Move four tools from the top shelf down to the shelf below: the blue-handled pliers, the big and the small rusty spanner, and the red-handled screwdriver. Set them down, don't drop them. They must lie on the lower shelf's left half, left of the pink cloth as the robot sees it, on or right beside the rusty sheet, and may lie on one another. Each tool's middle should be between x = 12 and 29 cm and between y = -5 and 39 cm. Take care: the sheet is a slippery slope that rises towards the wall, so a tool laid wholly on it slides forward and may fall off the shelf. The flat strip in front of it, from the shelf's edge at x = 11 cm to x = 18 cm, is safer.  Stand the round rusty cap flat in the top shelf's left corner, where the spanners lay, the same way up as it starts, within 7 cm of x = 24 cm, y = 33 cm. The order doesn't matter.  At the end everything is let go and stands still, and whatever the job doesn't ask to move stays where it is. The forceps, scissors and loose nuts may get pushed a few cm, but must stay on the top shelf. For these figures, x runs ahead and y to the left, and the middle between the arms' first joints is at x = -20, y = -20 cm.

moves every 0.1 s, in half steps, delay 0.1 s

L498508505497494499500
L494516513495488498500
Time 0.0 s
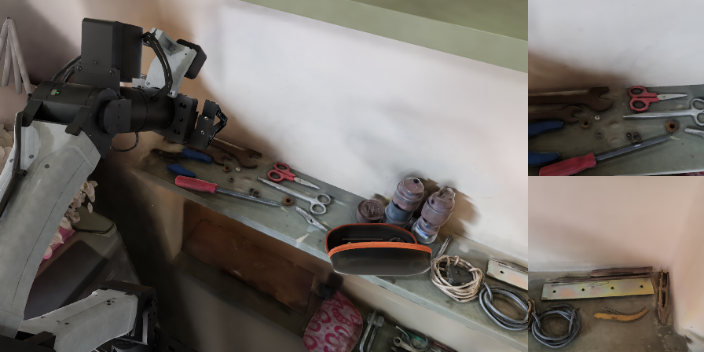C547 R627599292539555574588502453098 L474601377544554572585501447098

L489534526488474496500
L483548539483462494500
L478554548480452493500
L474556553480446493500
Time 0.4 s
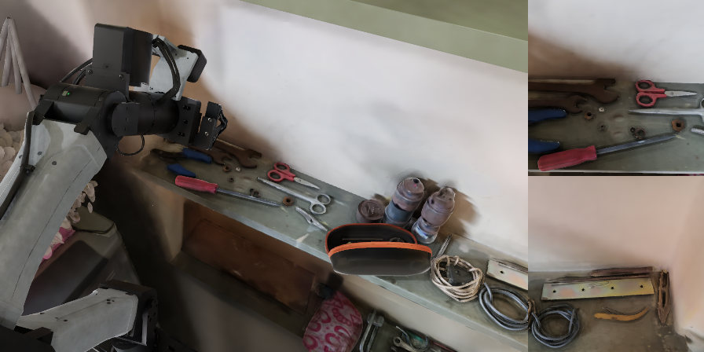C547 R627599292539555574588502453098 L473606380538558572589497455098

L470554555482442492500
L468552554484440491500
L468548554484440491500
L468552554484440491500
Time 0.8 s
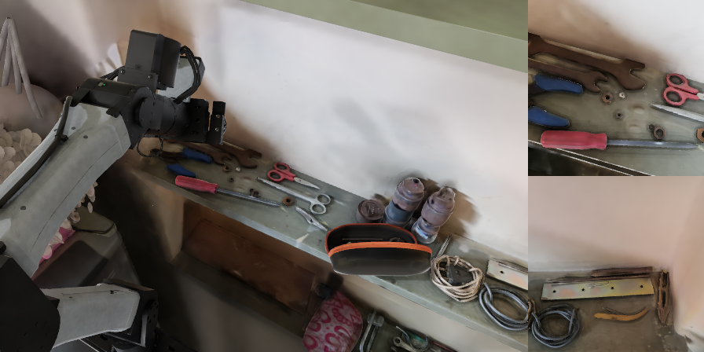C547 R627599292539555574588502453098 L470617388521568571598491480098

L469552551484440491500
L471546550484440491500
L472542550486440493500
L473536552488440492500
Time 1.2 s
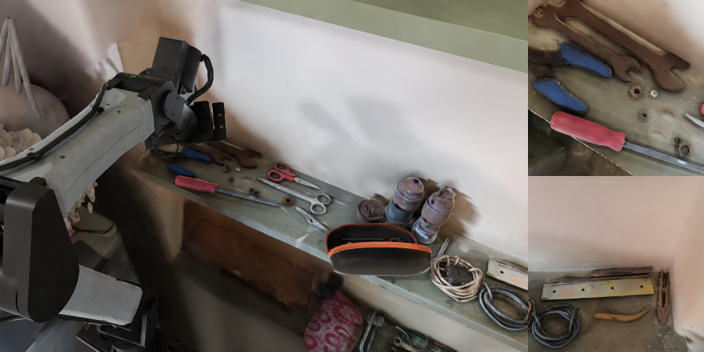C547 R627599292539555574588502453098 L466629395503577564599489508098

L472536550489440494500
L472536548487440494500
L469540547485440495500
L467544541481440495500
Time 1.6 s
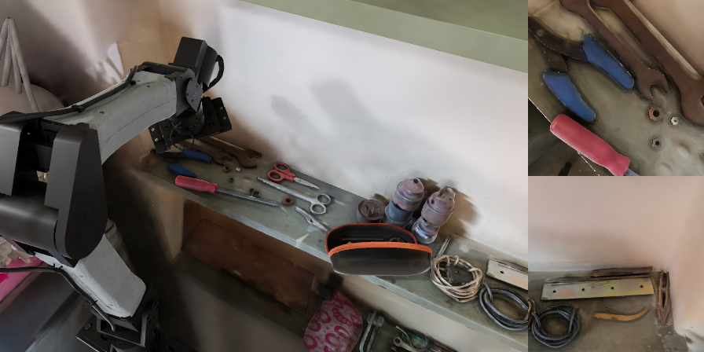C547 R627599292539555574588502453098 L464637404490582556593488534098

L465548537479440496500
L460552535480438497500
L461552531478440498500
L463550526478444500500
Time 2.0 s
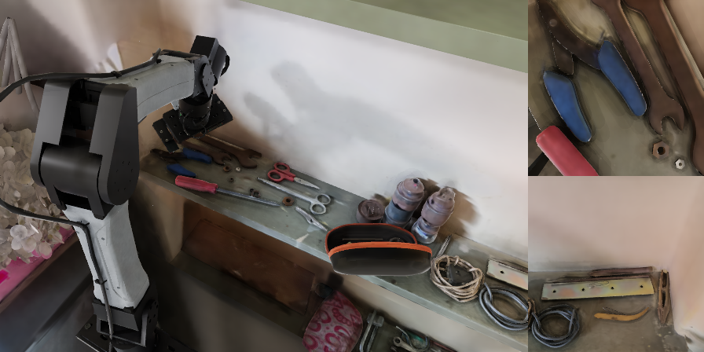C547 R627599292539555574588502453098 L462645412480588543580489559098

L467536513483454500500
L470530506484460502500
L472524500484466502500
L474522504484468504500
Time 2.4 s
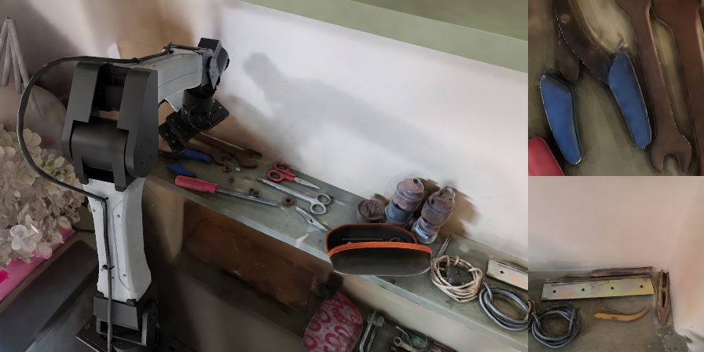C547 R627599292539555574588502453098 L460652418475591533567491574098

L473524498484472504500
L475522493484476504500
L477516490487482505500
L479514491487482505500
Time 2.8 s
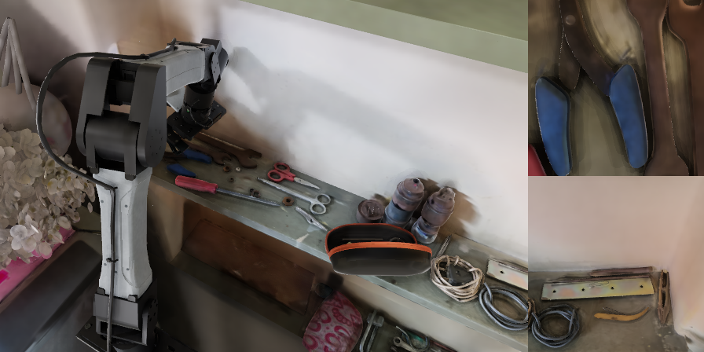C547 R627599292539555574588502453098 L458655420473593526558494581098

L480514493487482505500
L479518496487482505500
L479516491487484505500
L480512487487488505500
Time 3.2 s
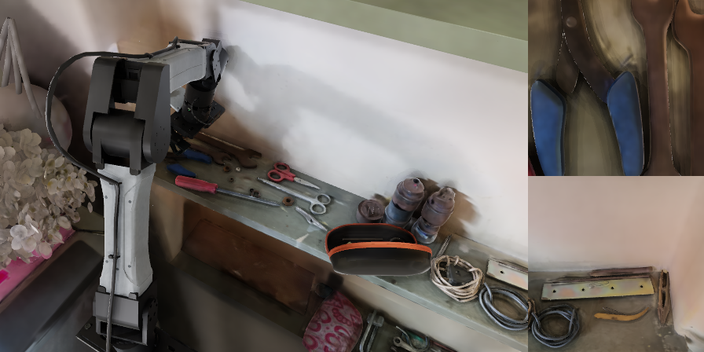C547 R627599292539555574588502453098 L458656422472593523553495585098

L483506485489492504500
L483504485491494506500
L486506486491494506500
L486506486491494506500
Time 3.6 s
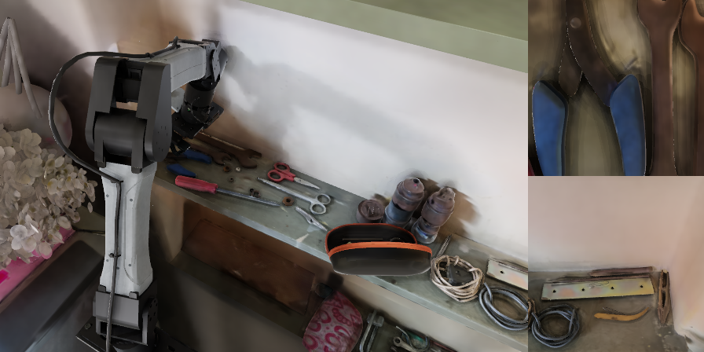C547 R627599292539555574588502453098 L457657422472594521551496586098

L487506488491494506500
L488504492493496505500
L491500495
L495498498
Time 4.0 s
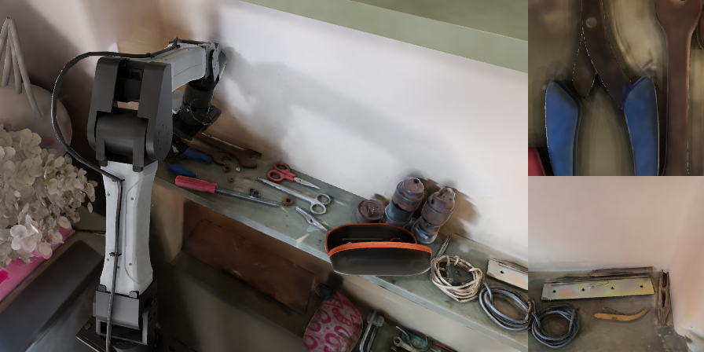C547 R627599292539555574588502453098 L456658420470594517549500587098

hold
hold
hold
hold
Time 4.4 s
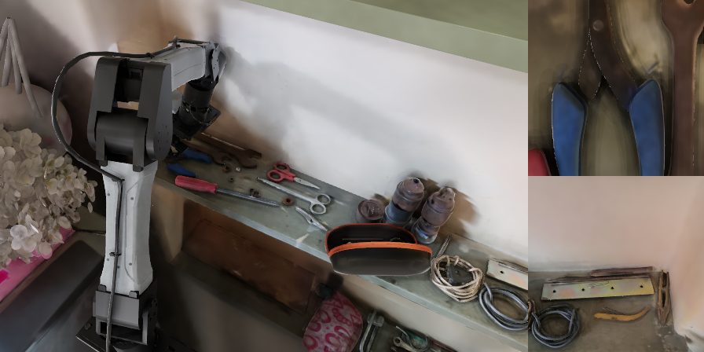C547 R627599292539555574588502453098 L455658420469594516549501587098

L494514502
L488528503500500496500
L482542503
L482554499496500495500
L489558500496502495495
L496558501498504494495
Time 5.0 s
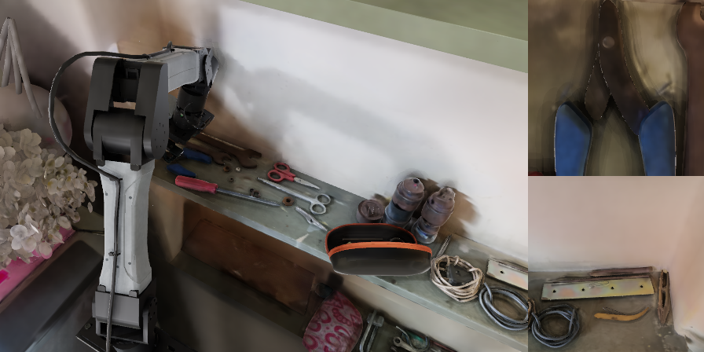C547 R627599292539555574588502453098 L451662421468594515546501589097

L502556499497506493500
L504550500499506492500
L505544502499506492500
L506540500500506494500
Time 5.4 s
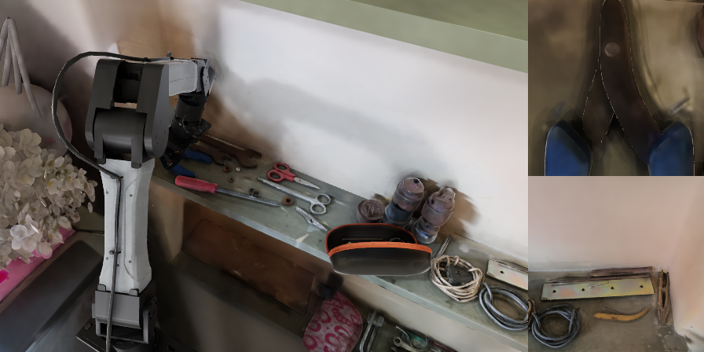C547 R627599292539555574588502453098 L450668421469594515546501589094

L508536499498506494500
L509532496498506494500
L509528496498506494500
L509524494498506494500
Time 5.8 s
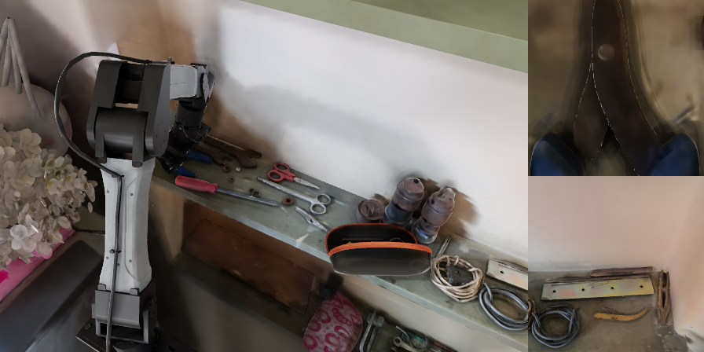C547 R627599292539555574588502453098 L450672421469594515546500589094

L510522492496506495500
L510522492496506495500
L509520490496506495460
L509518490496506495460
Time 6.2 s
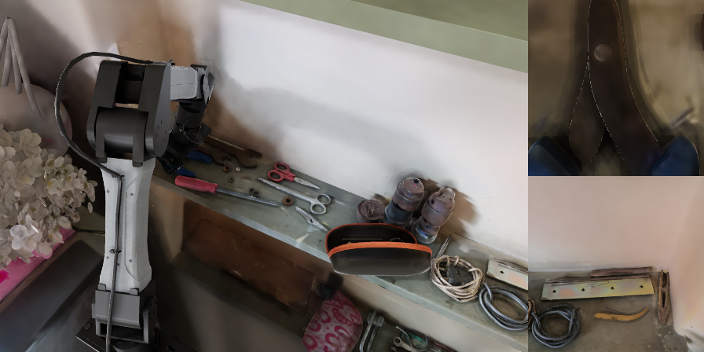C547 R627599292539555574588502453098 L450672422469594516546500589085

L509518490496506495460
L509518490496506495460
L509518490496504495460
L509518490496504495460
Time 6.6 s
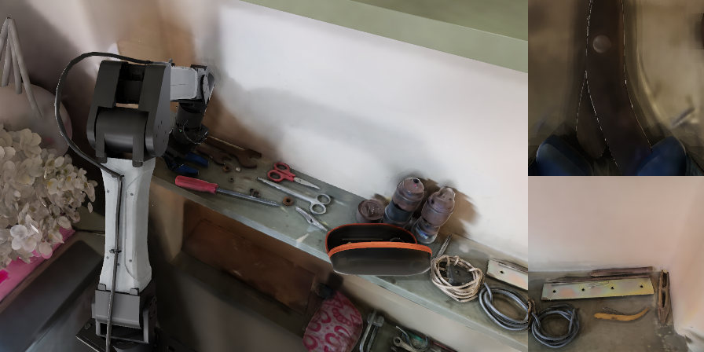C547 R627599292539555574588502453098 L450672422470594516547500589069

L507512491496504495490
L507504491496504495490
L511486489496504495490
L512468487496502495490
L521442477496502495490
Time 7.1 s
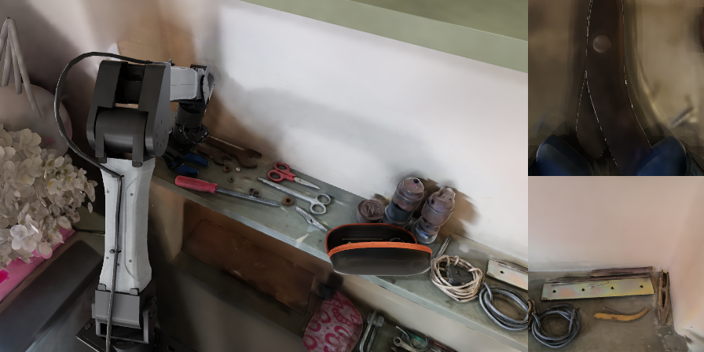C547 R627599292539555574588502453098 L450672422470594516547500588069

L528418467496502495490
L529410469
L530404477505500496490
L524414495511500496490
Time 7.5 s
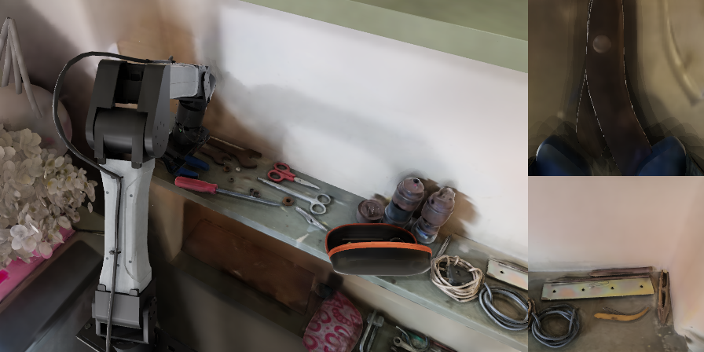C547 R627599292539555574588502453098 L451670416471595510548506588069

L516430502512498497490
L509442505512498497490
L507446508513498499490
L509446512514498499490
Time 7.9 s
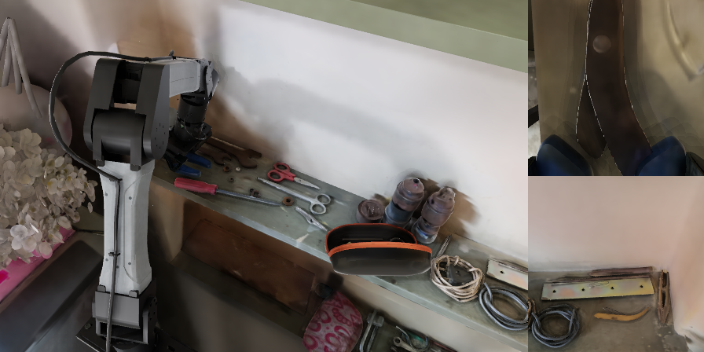C547 R627599292539555574588502453098 L453667415471595509548506587069

L509446512514498499490
L509450512513498499490
L506464510510500498490
L501484504
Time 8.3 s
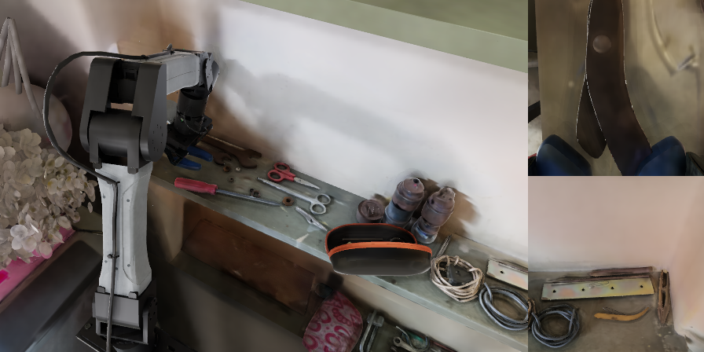C547 R627599292539555574588502453098 L454661416472595514548501588069

hold
L497508497
L497508499
L497508499
L497508499
L497508499
L497508499
L499508498
L499508498
L499508498
L500508500
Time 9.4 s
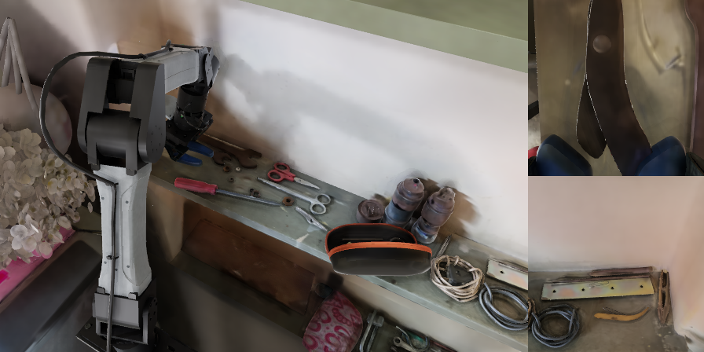C547 R627599292539555574588502453098 L454659416472595515548500588068

L500506500
L501504502
L500504500
hold
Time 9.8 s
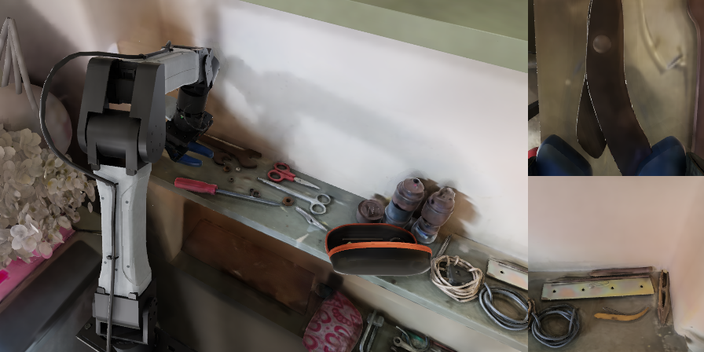C547 R627599292539555574588502453098 L454659416472595515548500588068

hold
L497502488
L496500478500504500490
L491494452504508500490
L491476435510514498490
L491460430517516495490
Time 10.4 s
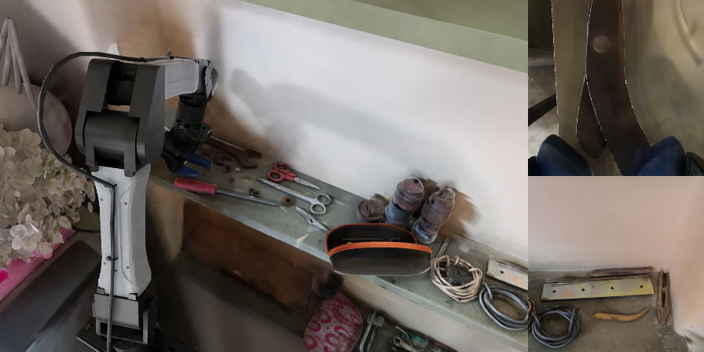C547 R627599292539555574588502453098 L453664410472595511549504587068

L494456438524518495490
L498474441523520493490
L501492437521522494490
L503506438519524493490
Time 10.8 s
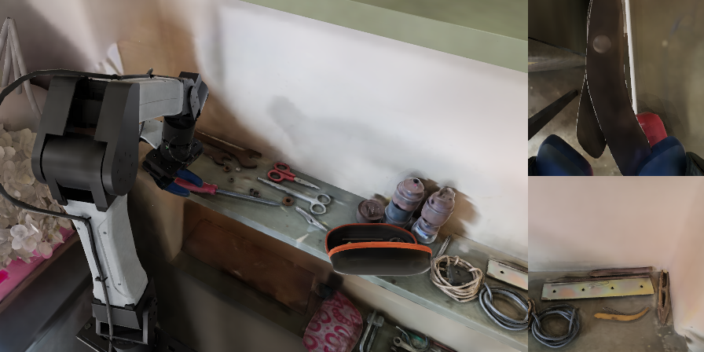C547 R627599292539555574588502453098 L450661395474595519556499583068

L506514444520524492490
L510524455522526491490
L513534462524526490490
L517546478523526489490
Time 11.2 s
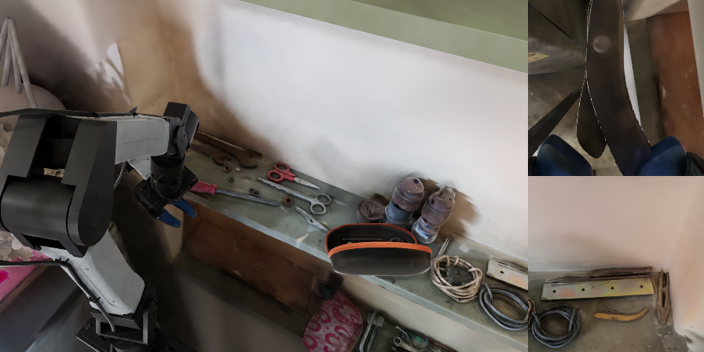C547 R627599292539555574588502453098 L448666380477594525564495577068

L520552490523528487490
L521558509525528486490
L522560522524526484490
L521562537526524483490
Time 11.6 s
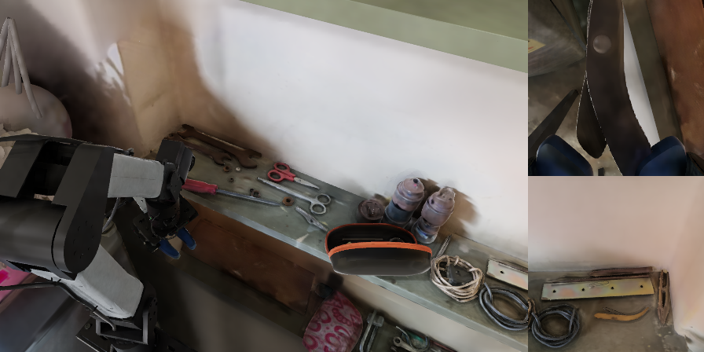C547 R627599292539555574588502453098 L449679371484594530572491568068

L520566546523524482490
L520568550523524482490
L520566555525524481490
L521564558527524481490
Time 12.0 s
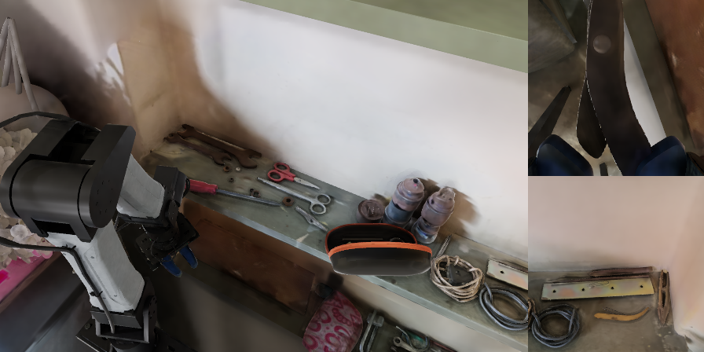C547 R627599292539555574588502453098 L449693370492595531577486562068

L521562558528524478490
L520562556530524477490
L520560555530524479490
L522560549530524479490
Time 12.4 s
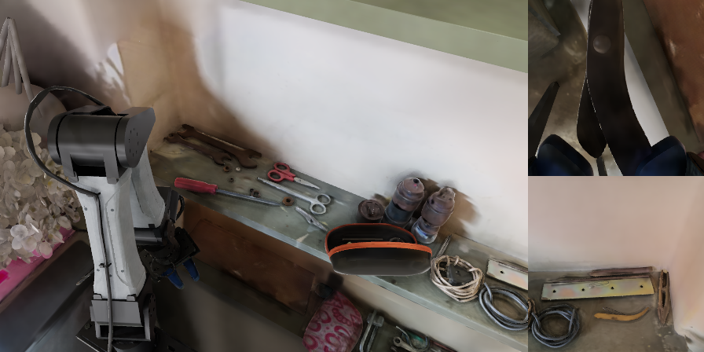C547 R627599292539555574588502453098 L450708371502595531581480556068

L524558549532524478490
L526558548534524478490
L526556548537526479490
L530554542539528478490
